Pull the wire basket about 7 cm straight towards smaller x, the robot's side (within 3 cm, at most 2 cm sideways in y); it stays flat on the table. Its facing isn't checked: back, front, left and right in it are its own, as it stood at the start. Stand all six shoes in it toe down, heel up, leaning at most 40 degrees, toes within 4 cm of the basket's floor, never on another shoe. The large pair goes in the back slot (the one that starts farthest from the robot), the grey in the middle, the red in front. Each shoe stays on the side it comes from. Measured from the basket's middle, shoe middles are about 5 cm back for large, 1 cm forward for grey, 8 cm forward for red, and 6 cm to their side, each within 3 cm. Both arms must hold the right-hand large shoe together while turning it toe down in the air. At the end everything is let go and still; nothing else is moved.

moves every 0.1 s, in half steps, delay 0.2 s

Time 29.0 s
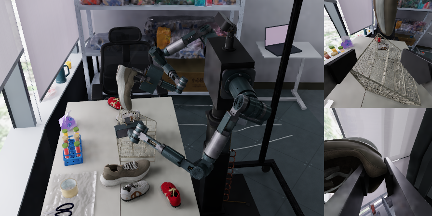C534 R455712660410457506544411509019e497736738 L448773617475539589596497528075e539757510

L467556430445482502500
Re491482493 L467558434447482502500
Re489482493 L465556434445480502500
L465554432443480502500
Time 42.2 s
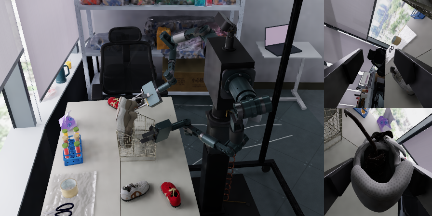C534 R457800711419558506461439569066e515729787 L470785596415507447484591538051e585777568

R530456461558470486490 L470530444548470481500
R530452461558468486490e435468415 L472534443550470481500e433490483
R530452461558468484490e437460411 L472534443550472481500
R528450463558468484490 L473536437548472481500
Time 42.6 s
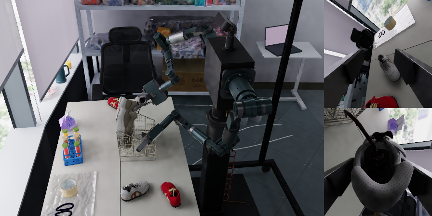C534 R465791704424563516442423525066e503725773 L465794584433543439486573567051e572775567

R530450463556468484490 L477538435550472481500e458492479
R532450463554466484490 L477536435548472481500e452488475
R532450463552464481490 L477536435547470479500
R532452463550462481490 L480536440547466477500
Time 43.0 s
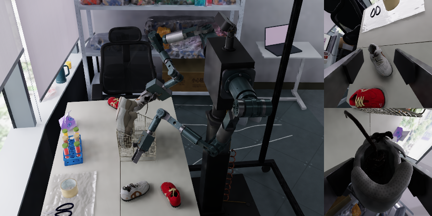C534 R472781697427563526432431477066e492718755 L460803571454573449479547586051e562773564

R532454461548460481490e478442421 L482534442547466475500e433474471
R527460453546456481490e482438426 L482532444547464473500e424468458
R520462446542452482490 L480530440545462473500
R509474435536450482490 L482524446541466474500
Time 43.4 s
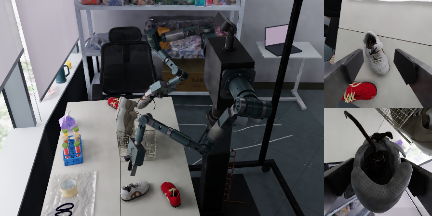C534 R479772690429564529436459435066e487708740 L457811559481594472464520591051e551768560

R498482425530448483490 L485520452537468474500e428456436
R485492418523448488490 L488514464526476481500e445466432
R477500413517450490490 L490506465515484488500
R472506421515456492490 L496504485509492493500
